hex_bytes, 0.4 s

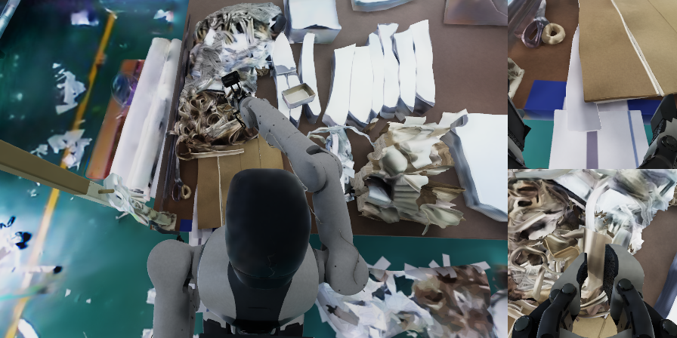R -79 911 655, -36 58 73, 88 -6 47, 15. L -252 1095 86, 3 17 99, 100 -1 -3, 121. Camera 1166, 0 94 33, 100 1 0

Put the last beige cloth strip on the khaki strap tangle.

8607DD8827888448BCFFF800800800800800800000
